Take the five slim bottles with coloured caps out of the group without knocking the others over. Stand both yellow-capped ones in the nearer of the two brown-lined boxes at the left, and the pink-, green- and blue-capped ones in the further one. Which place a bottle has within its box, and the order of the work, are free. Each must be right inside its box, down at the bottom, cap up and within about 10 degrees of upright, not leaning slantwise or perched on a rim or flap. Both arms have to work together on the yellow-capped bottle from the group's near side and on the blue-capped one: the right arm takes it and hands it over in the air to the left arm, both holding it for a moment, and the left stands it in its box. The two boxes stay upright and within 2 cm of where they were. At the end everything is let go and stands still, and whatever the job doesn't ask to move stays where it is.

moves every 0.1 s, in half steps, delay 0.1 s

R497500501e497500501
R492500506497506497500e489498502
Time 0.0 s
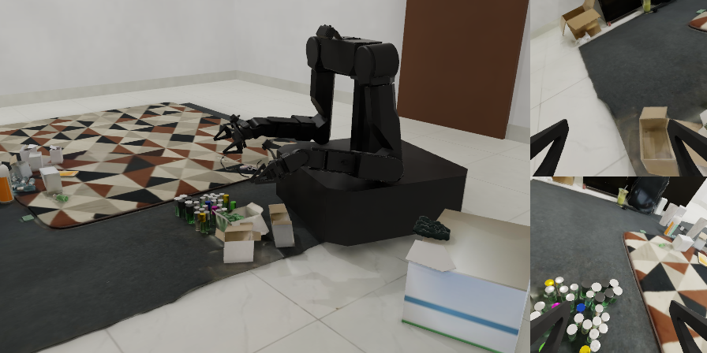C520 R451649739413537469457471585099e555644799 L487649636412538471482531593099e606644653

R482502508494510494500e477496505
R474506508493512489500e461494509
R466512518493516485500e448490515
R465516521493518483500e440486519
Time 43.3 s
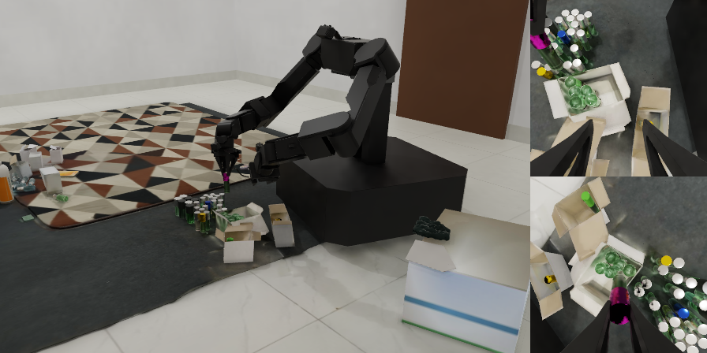C520 R461665696500589454407517533018e493617789 L493665676483575564597500525049e552592604

R510484501489484502490 L444460472516490508500
R510486501490484503490 L432468482516488508500
R517484495486478504490 L434470506524492509500
R508490503489484500504 L439478506516492508500
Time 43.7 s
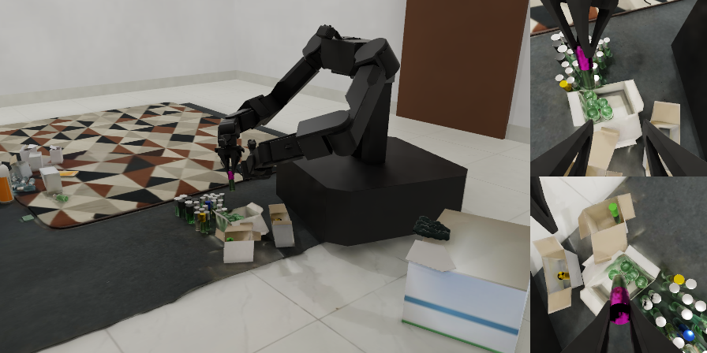C520 R467662692507583445403517514018e492615790 L484659674476563574595499531049e551591604

R501494509494490500500 L459494507504496506500
R498500512497492501490 L473504511
R498500512497494501490 L478506520
R496500511497496501490 L484504520
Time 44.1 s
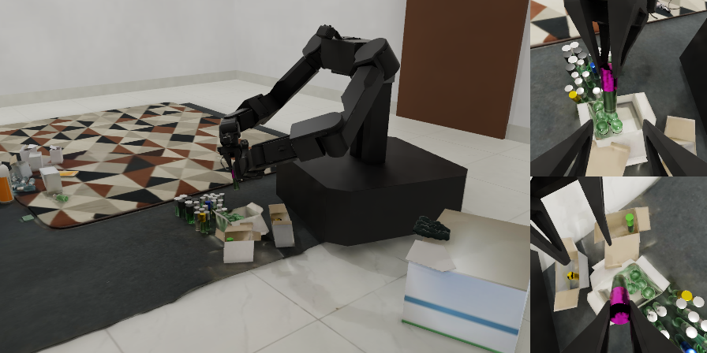C520 R470660690512580441402517503018e491615790 L477659677473559577594500533049e547594608

R496500511497496501490 L487504512
R493500513 L492506506
R493500514500498500490 L495506509
R493500513498498499490 L497508509
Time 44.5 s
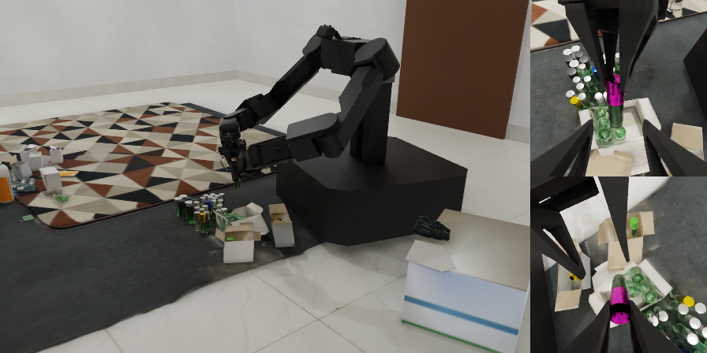C520 R471660689515578439401517498018e491614790 L475660680473558577594501533049e544595610

R492500510498498499504 L496512511
R496500511 L496510511
R494500511500500500490 L500508506
R494498511 L502504501
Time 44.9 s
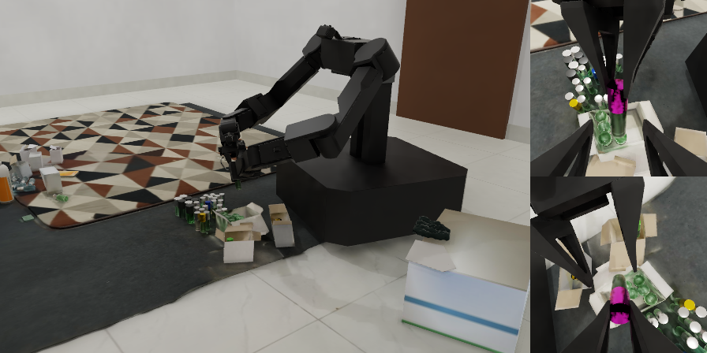C520 R471660689516577439402517496018e490614790 L474661682473558577594501533049e543596612

R493500513 L503504499
R492500512 L501502498
R493500513
R492502512500502500504
R495500509
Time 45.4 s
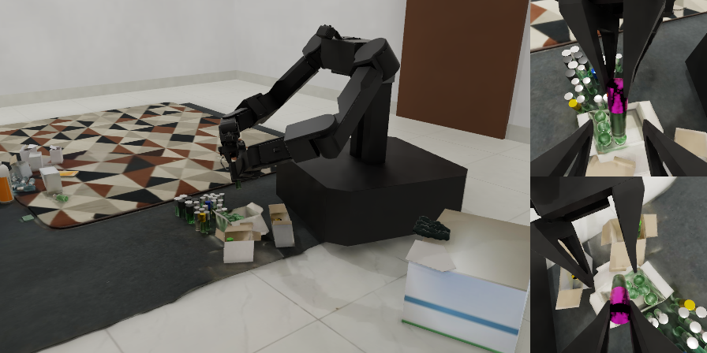C520 R471659689516577438402517496018e490613790 L474662682473558577594501533049e543596612

R497500503502502501490
hold
hold
hold
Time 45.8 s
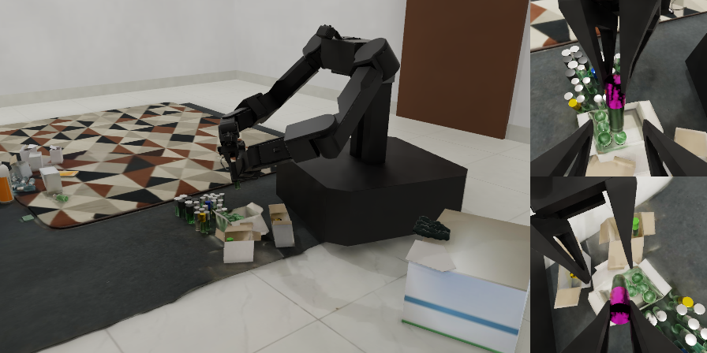C520 R470660690515577439402517497018e490613791 L474662682473558577594501533049e543596612

L496506505
R503498499498500499504 L492512512500498500500
L486518527
R502500501500500500490 L488522538
L492518533503502499486
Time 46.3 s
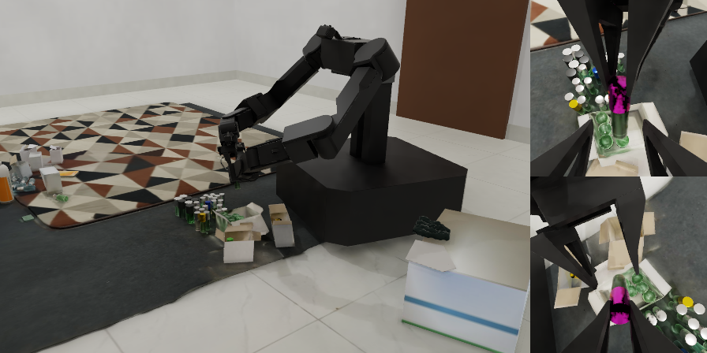C520 R470660690515577439402517497018e490613791 L472664684472558576594501534049e541597614

L496512522503502499486
R508504503500500500504 L495508507500498500469
R510510508 L499502502500498500476
R511508506497498501520 L502498505504502501489
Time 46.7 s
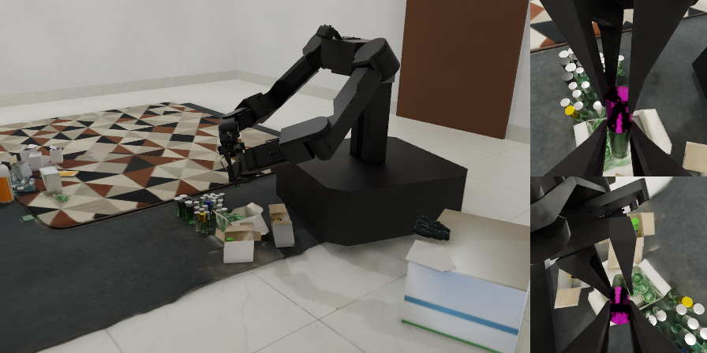C520 R470659690515577438401517497018e490613791 L471667688472558577594501534019e539599617

R509506505493496502520 L499494502506502502494
R504500501488496504513 L496496499508498503494
R499500504483498505500 L494496498511498504494
R495504507477496505513 L499498497516500503504
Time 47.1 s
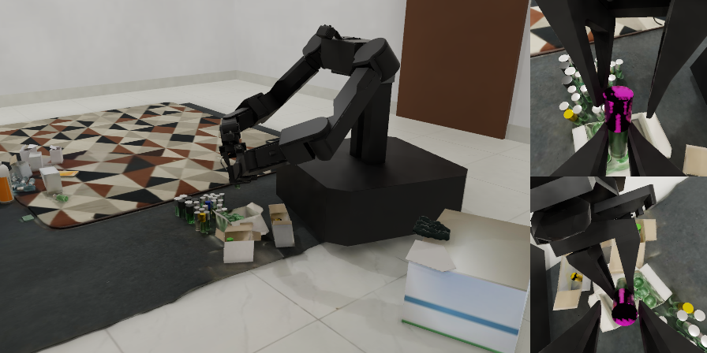C520 R471659690515573433401514493037e491614793 L471666688472554580594501533017e539600618

R493512508473496505512 L497502497518498504500
R490532509473496503506 L494500498517498506500
R494550511474494501500 L497500503519498507500
R488556510475492498500 L495498502519498507500
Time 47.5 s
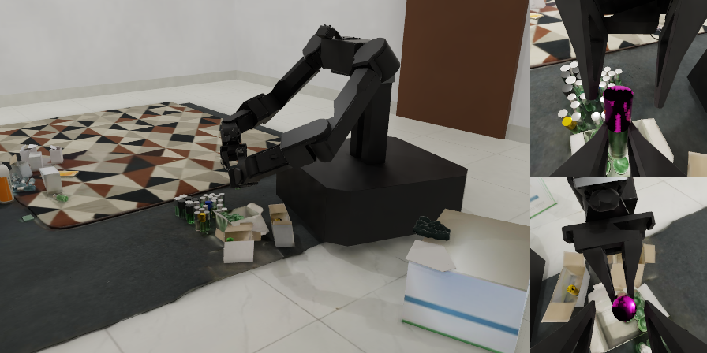C520 R472659689517555419402505483049e493615795 L471667688470542586594501533017e540602619

R483552507473490497500 L497502501520498505500
R486552491474490495500 L496500501520498505500
R495544477477488494500 L496502499517498506500
R502536477487492495500 L496500501511498504500
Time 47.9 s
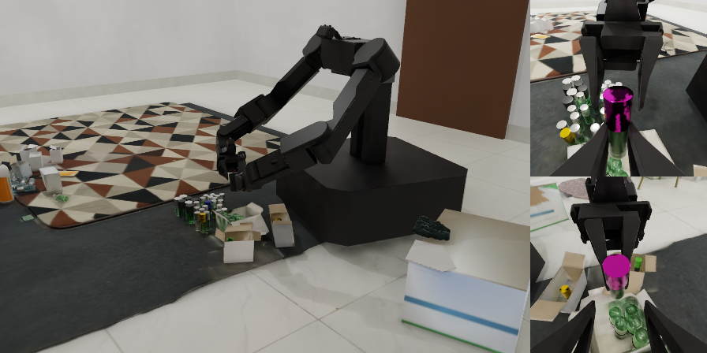C520 R469667692525535410404500473049e492615791 L471666688468527591594500533017e539604621

R500534481491496495500 L497502501508500501500
R503526480489496496500 L499498504509500503500
R502526475491498495500 L496500505508500503500
R506520477491496497500 L499500504508500503500
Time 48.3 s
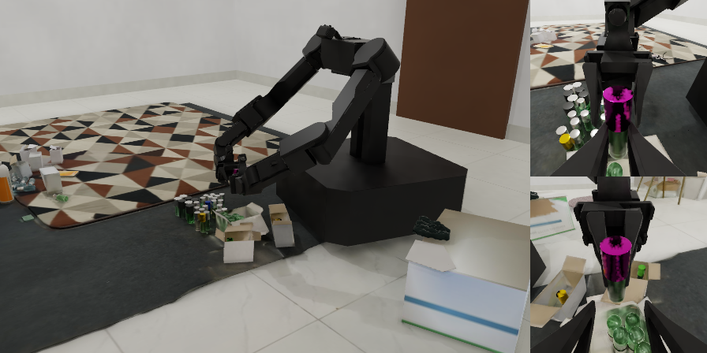C520 R470672689530523407405500469049e490615782 L471666687467519592594500533017e538605623

R504518482 L499500504506500502500
R505514480491498495500 L501500504510500501500
R510510478481496493500 L499498504511500504500
R510516478493498495500 L498502506506500502500
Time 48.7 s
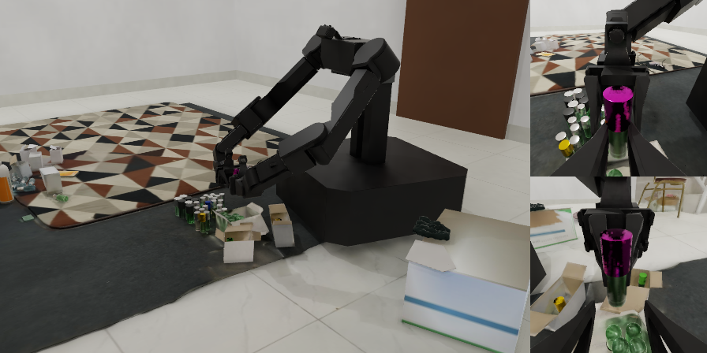C520 R470672688532514406405499468049e489614777 L471666688467513593594500533017e538606624

R508512484499498497487 L499500504504500501500
R506500489493498495487 L499498504506500502500
R507504487499498497494 L498498506
R508504484 L500500506
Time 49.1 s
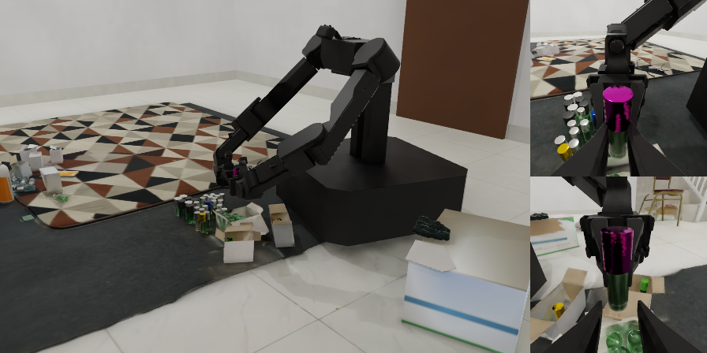C520 R471673687532509406405500468035e489614773 L471666688467510594594500533017e537606625

R505500485 L499498504
R505498485 L499496504
R505500485 L499498504
R505498485
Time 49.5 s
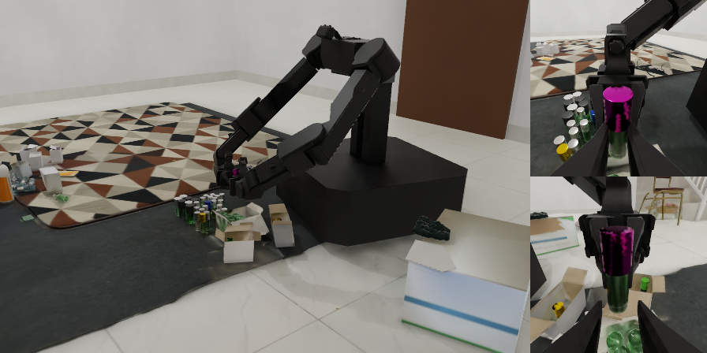C520 R471674687532509406405501467035e489615772 L471666688467510594594500533017e537606625

R504500489
R503502497
hold
hold
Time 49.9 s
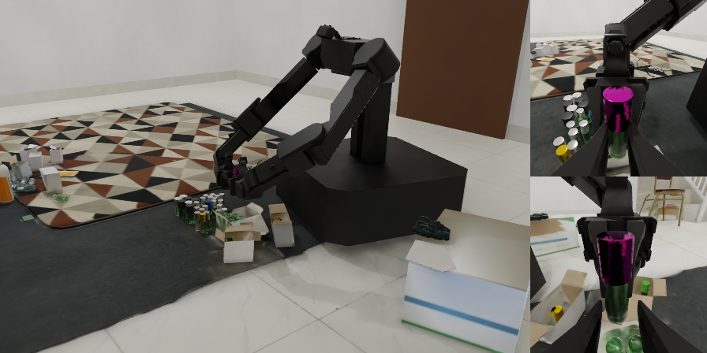C520 R471673685533509406406500467035e489614771 L471666688467510594594500533017e537607625

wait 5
R500500500500500500476
R500500500500500500475
R500500500500500500488
R500500500499500502494
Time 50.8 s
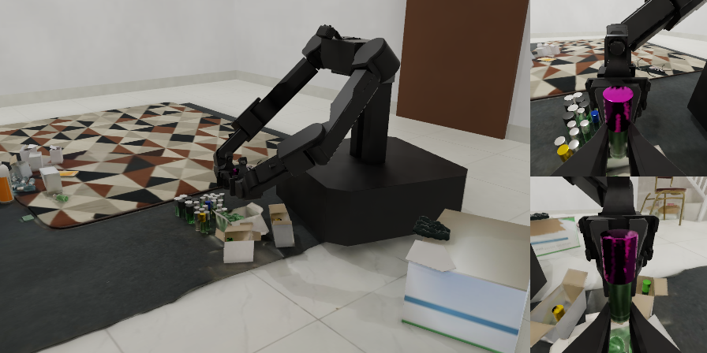C520 R472674685533509406406501467017e489615771 L471666688467510594594500534017e537607625

R500500500498500499494
R500500500498500499494
R499502502502500501505 L500498500496500499533
R497500501504500501500 L499498502492500499533
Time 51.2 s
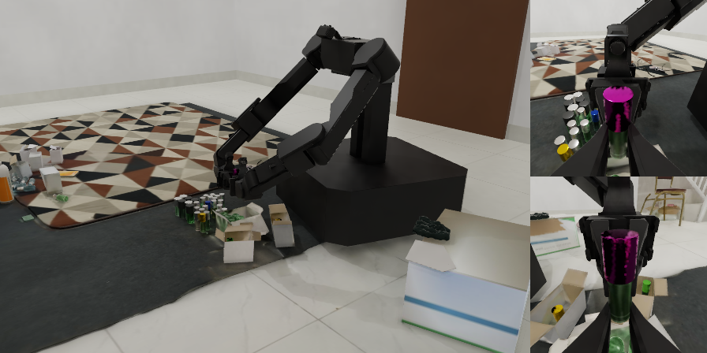C520 R472674685533509406406500466017e489615771 L471666688466511594594500534022e537606625

R497496503508500503500 L500490500486500497521
R496494505511500504500 L501484503479500493500
R495488509513502507500 L500472494473500492500
R490492517516502508500 L498464493469502493500
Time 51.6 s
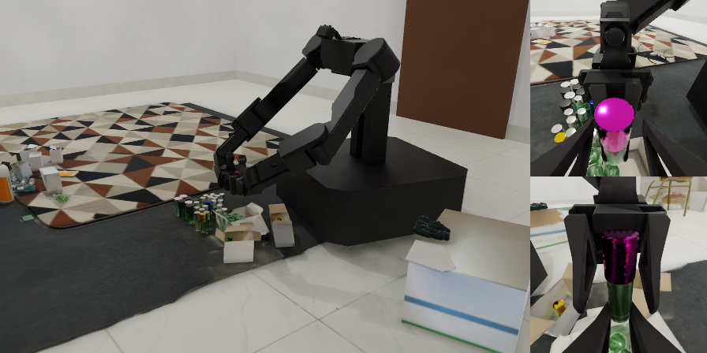C520 R472675684533521408406501466017e489614773 L472669689467530590594497535048e539605622

R495492520514500507500 L494450494468504495500
R497494514516500508500 L491444495470504496500
R499492510508500503500 L492456497483504500500
R498492512506502502500 L495464496483502500500
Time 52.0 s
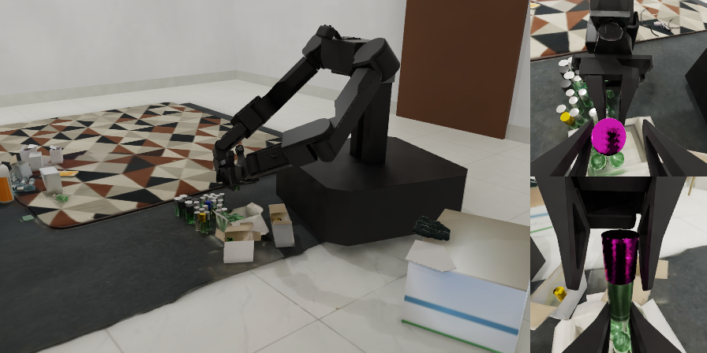C520 R471675685533532411406500466017e488614777 L472664688471548583594498534048e541600617

R497500516513502505500 L497476490476500496500
R497494516509502505500 L497466490479504499500
R495494513511502504500 L495466490474502495500
R499496515517500506500 L500474487469502493500
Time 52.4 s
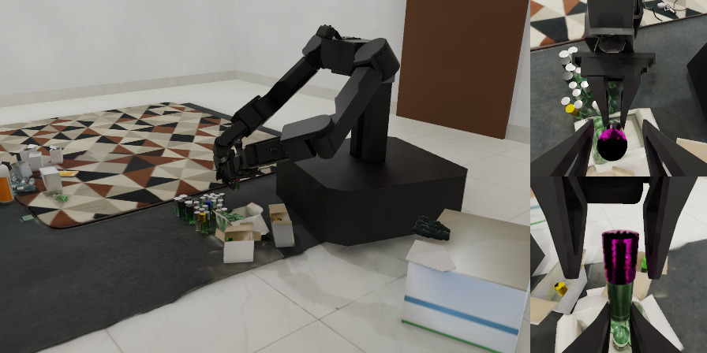C520 R471675686531540414406500466017e489614780 L472662686474562574594499535048e540597615

R497494514509500505500 L502476494480504497500
R497492514509502503500 L500480494479502494500
R496500518517502506500 L500490487467502490500
R497494516513500507500 L499484497472504494500
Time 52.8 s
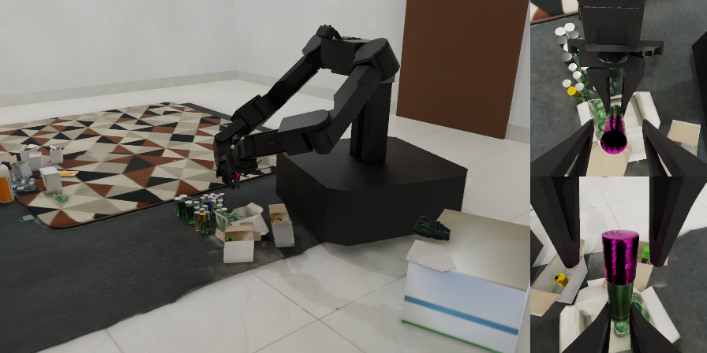C520 R471675687529552420406500466017e489614782 L473661683480580557594498535048e538592614

R497492514511500504500 L495482502478504496500
R495494513508502503500 L501486509484504497487
R493494513503502503500 L499488508490504499487
R493496513 L499488504496504501494
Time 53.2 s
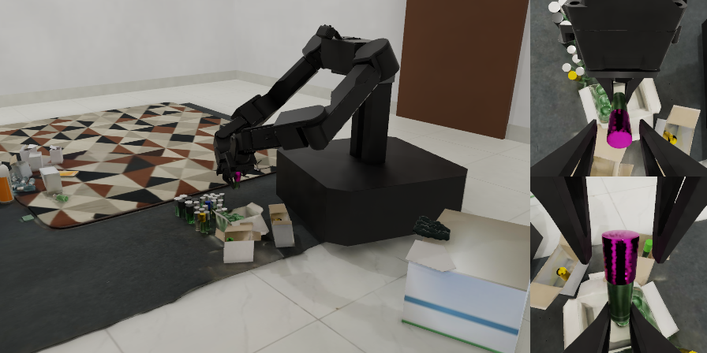C520 R471674687528557423406500466017e489614783 L473661683483586548594499535038e535589615

R495498513 L497488503
R495498513 L496488501
R495498513 L496488501
R497502509 L496488501
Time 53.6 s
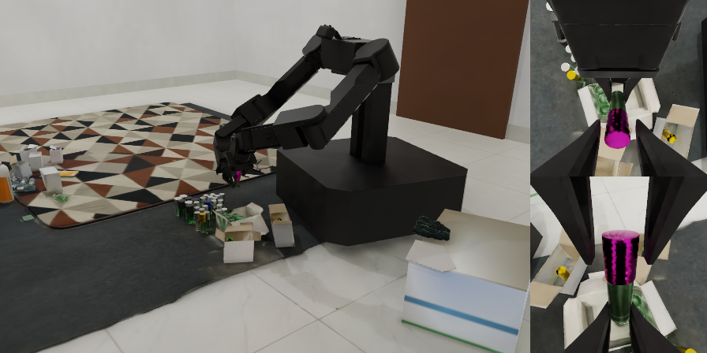C520 R471674688528557423406500466017e489613783 L473661683483587547594499535035e535589615

L497488501
L501494503
hold
hold
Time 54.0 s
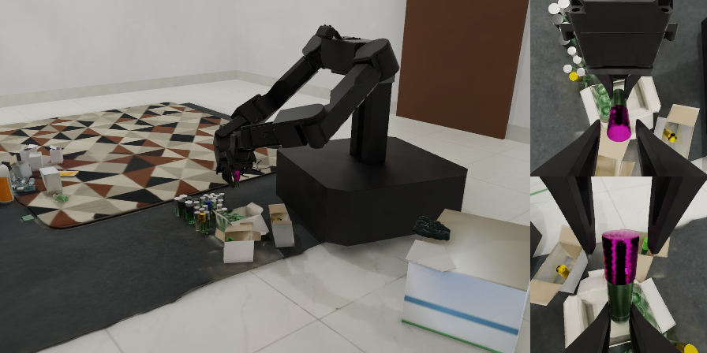C520 R470674689528558423406500466017e489613784 L472659683483587547594500534035e534588615

hold
L499500497500500500476
L500500500500500500476
L499500497500498500488
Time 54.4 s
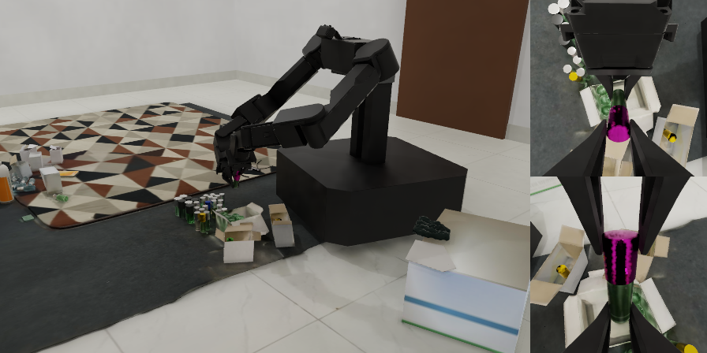C520 R470674689527558423406500466017e489614784 L472659683483587547594500534020e534588615

L500500500500500500494
L501500498500500500494
L498500499500500500494
L498500499500500500504
hold
R496492511500500500533 L501506490
R493484521500500500533 L505514480
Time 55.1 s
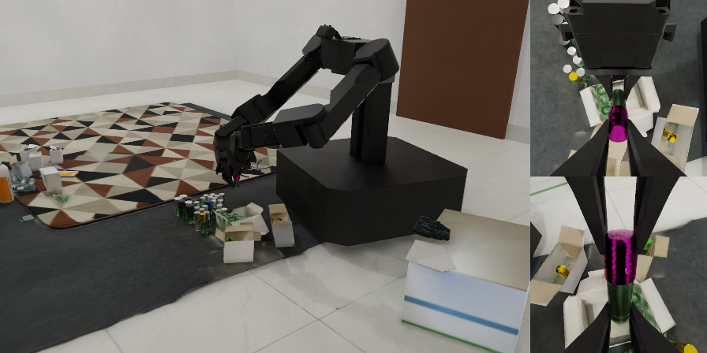C520 R470673689528557423406500466022e489613785 L472659683483587547594500534017e534588615

R480482539507508498521 L511524457492502499500
R472480548510516497500 L517530436486506497500
R470492542514524496500 L515528416479508494500
R473504533517530493500 L505520408472510496500
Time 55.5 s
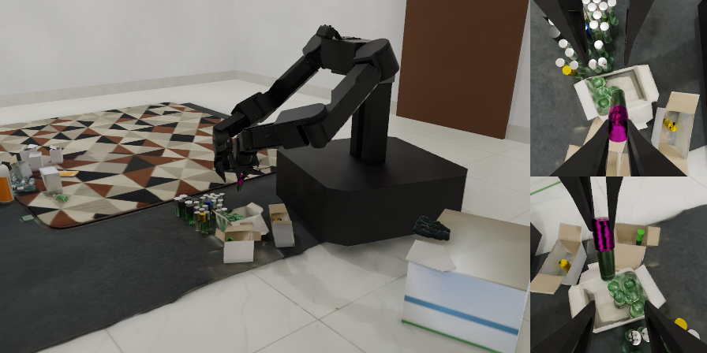C520 R465670697522562424403504475049e490613791 L476663678487589544596501527017e535587614

R492504510508516496500 L496508439481506500500
R493504508510516497500 L501508443482504498500
R479508516517526495500 L512516430477512494500
R480506520517530493500 L509516416472512494500
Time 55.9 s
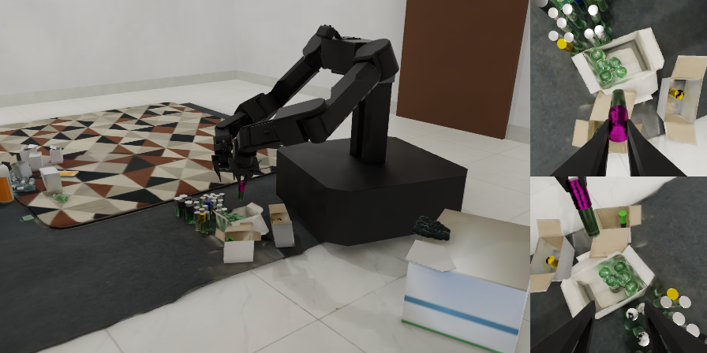C520 R461672701511569428401509494049e493615796 L478664667492595531598503517017e534583612

R479510522520530492500 L504512412472510496500
R481506517517528493500 L507514422473512497500
R479504516517530495500 L507520426476510496500
R482506515517530495500 L507524432479508494500
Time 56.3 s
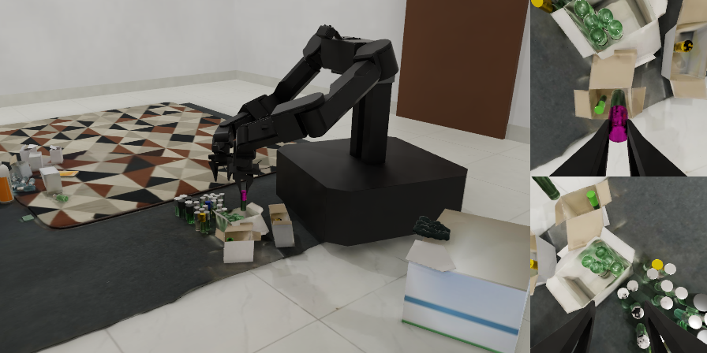C520 R455674706498579439403513520049e496617798 L480667652497599513600503505017e533579612

R485506514515530493500 L502528435478508496500
R484504509515530493488 L498534459486504497500
R485504505515530493488 L493538485494500498500
R488506498513528492494 L492538499
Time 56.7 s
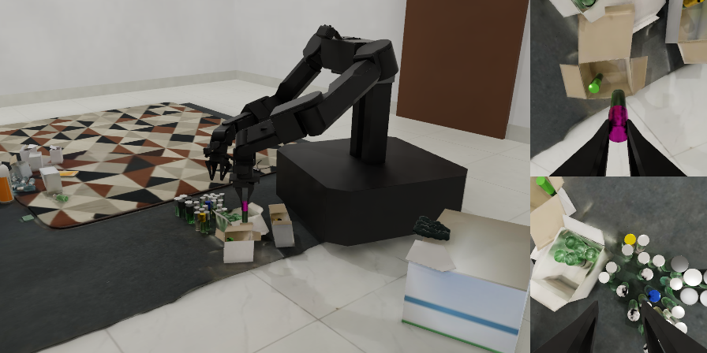C520 R449676714488588454412513547039e498619799 L480672642499600501600501500017e532578613

R490506492513528492500 L500538500497500497500
R487508495515528493500 L508538494
R485506495515528493500 L510532497
R481510500517530493500 L507526498
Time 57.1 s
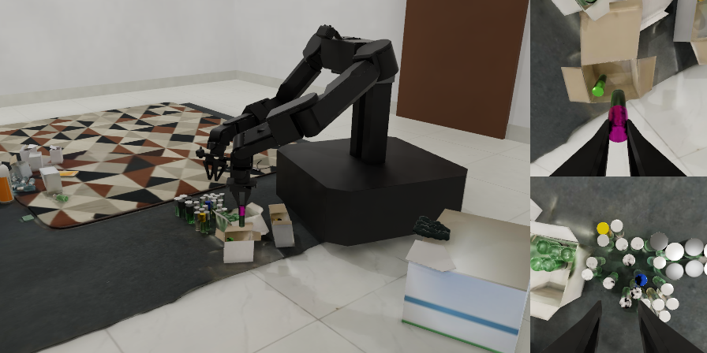C520 R446679718484595472429509569036e499621795 L478676642499600500600501498017e529580617

R474510501517530493500 L504524499
R471522504517532493500 L506526500
R471536504517532493500 L506526500
R486554497511518493500 L509524499
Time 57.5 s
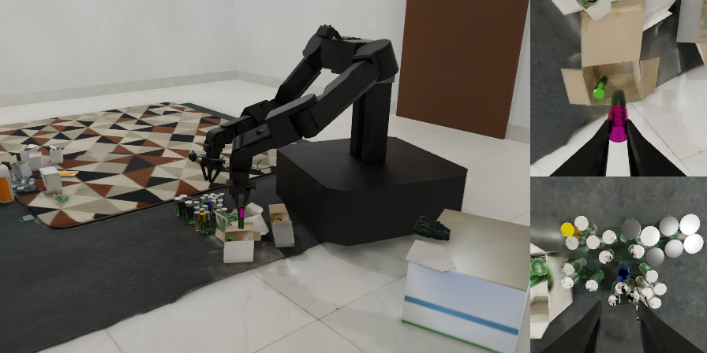C520 R440683723483598488447501585036e498622788 L477678642499600500600501498017e528581618

R494556492506506496500 L509522499
R499550496506504496500 L509520499
R499530491 L509520499
R499522485 L509520499
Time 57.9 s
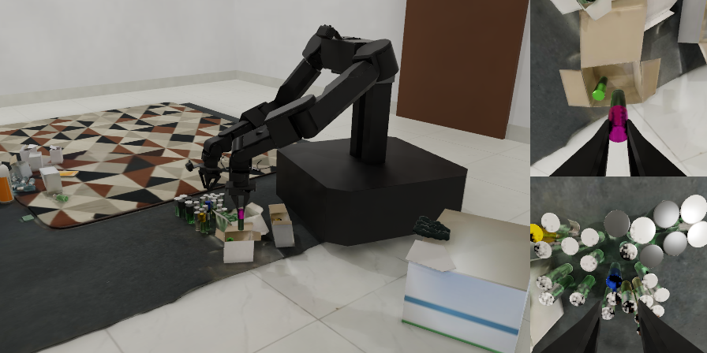C520 R439691724485599492451500587036e497623783 L477679642499600500600501499017e528582619

R499522480 L509520499
R502518482 L509520499
R504516482 L509520499
R500514481 L511518500
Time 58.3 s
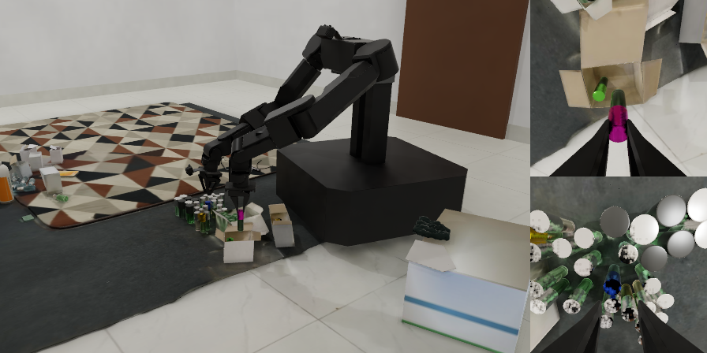C520 R439695724485599492452500588036e497623782 L477680642499600500600501499017e527582619

R502516482 L511518500
R502514482 L508518501
R502514482 L508520501
R503512480 L506516500
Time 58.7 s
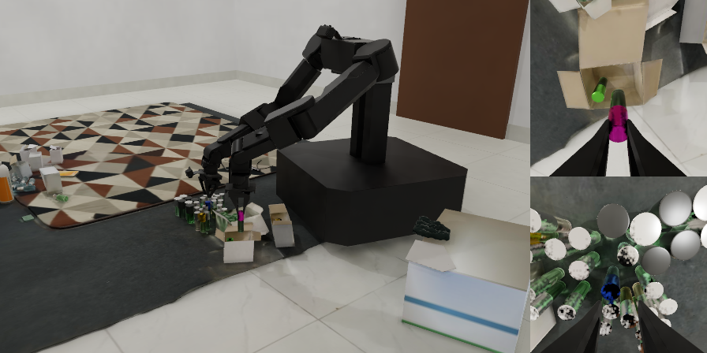C520 R439698725485599492452500588036e497623780 L477681642499600499600501499017e527582620

R501508479 L505510498
R501502479 L505508498
R501498479 L504508499
R501498479 L506508500
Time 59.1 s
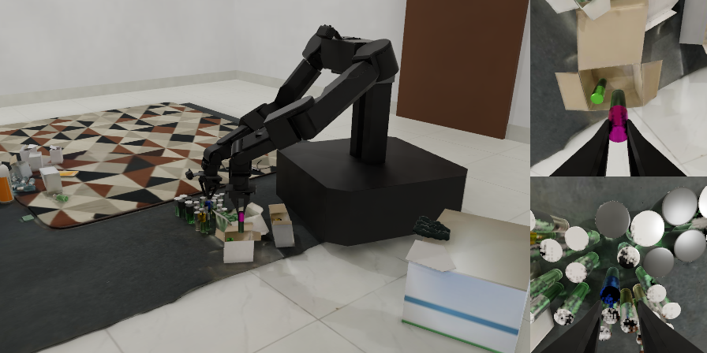C520 R439700724485599492452499588036e497623779 L477682642499600500600501499017e527583620

R501498479 L506508500
R501498479 L504504501
R502498484
R502500494
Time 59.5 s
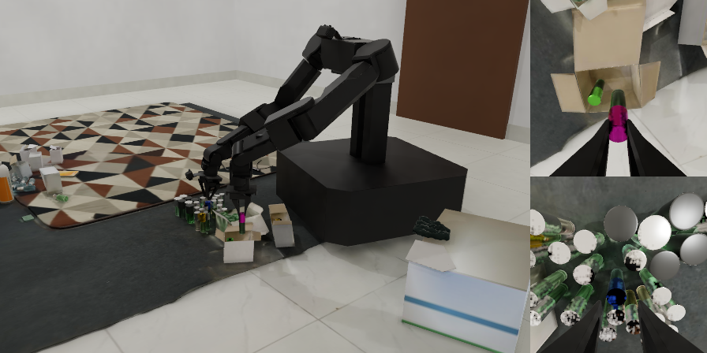C520 R439699722485599492451500587036e497623778 L478683642500600500600500499017e527584620

hold
hold
R500508500 L496510499
R501516503 L492518497500498500500
R502518501 L494532500
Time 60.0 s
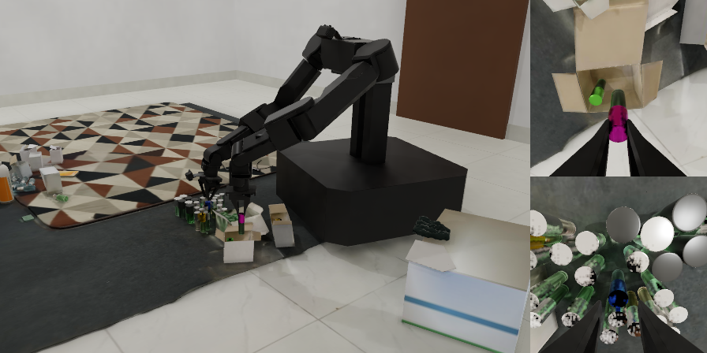C520 R439701722485599492451500587036e497623777 L477684642499600500600501500017e526585622

R502518501 L496540501
R501516498 L497542503
R501516498 L496540501
R501514498 L494538500
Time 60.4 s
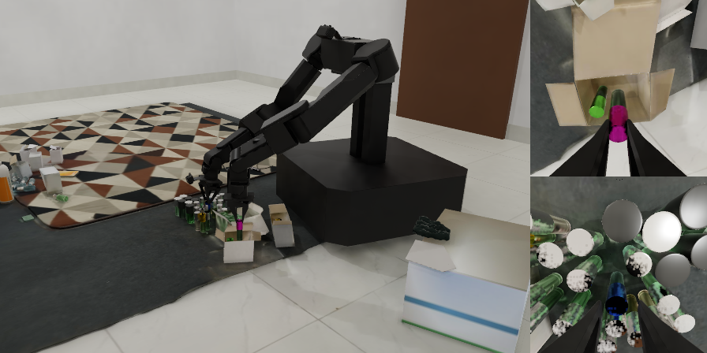C520 R439704722485599492451499587036e497623776 L476691643500600500600500499017e524588627

R501512496 L494536498
R499506496500500500475 L494534498
R499500496498500499475 L494532498
R499498496498500499488 L496532499
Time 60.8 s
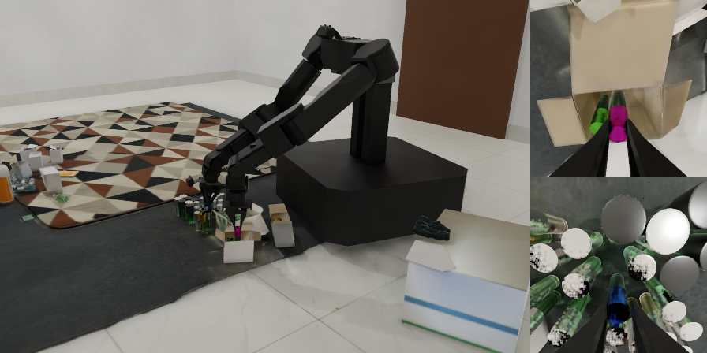C520 R439706722485599492451499587020e496623774 L474697645500600500600500499017e521592634

R499498497498500499493 L496530499
R505502504500502500493 L499524497
R509506510501502498494 L499520497
R511494504501500498504 L499516497
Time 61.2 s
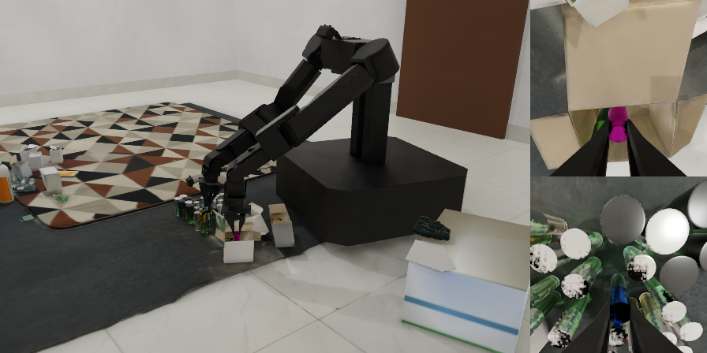C520 R439706723485599493451499587018e497623774 L473703646500600500600500500017e518596642

R508480501500500500490 L500514500
R505466498497498501504 L500508500
R497458509 L500504500
R493458519 L501500498500502500514
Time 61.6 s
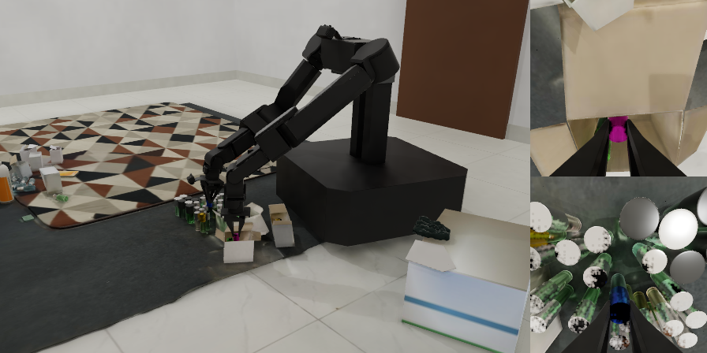C520 R441702720487599492451500587018e497623775 L472705646500600500600500500017e517597645

R497460516 L503502499500502500511
R500462511 L499492491500500500507
R499460510 L495484485499498502500
R497458514 L490476492
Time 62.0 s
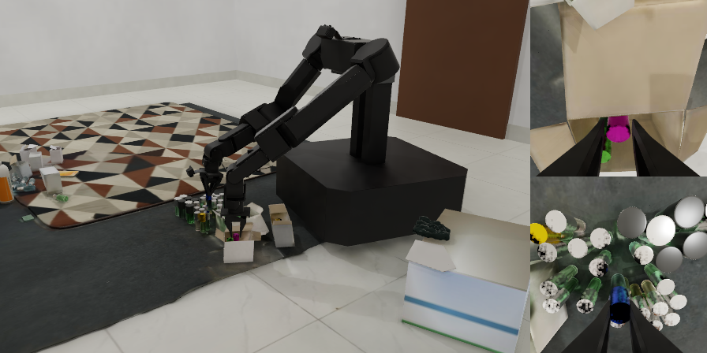C520 R441694720487599492451500587018e497623780 L472705646500600499600500500027e517597645

R496454511 L492470499502502501500
R497440509499498504500 L487460506
R494426506496496505500 L486456510505502504500
R491440507495496507500 L490468509505502504500
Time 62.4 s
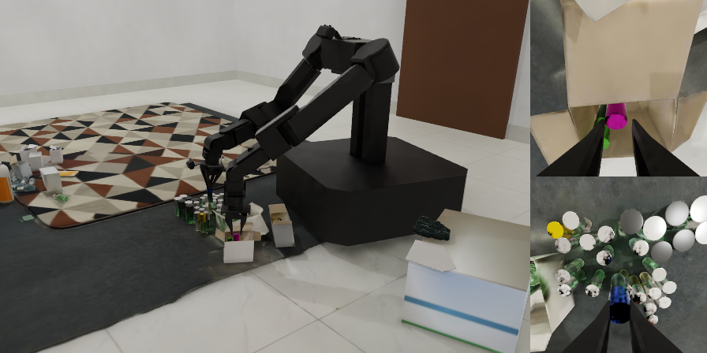C520 R442685720488599492450501587018e496622783 L473701645501600498600499500027e518594641

R502438494489486507500 L492458506
R516424480485474505500e488476545 L492442510
R519434475483470507500e489476543 L488420510505504504500
R516454480486470510500 L487410506507502505500
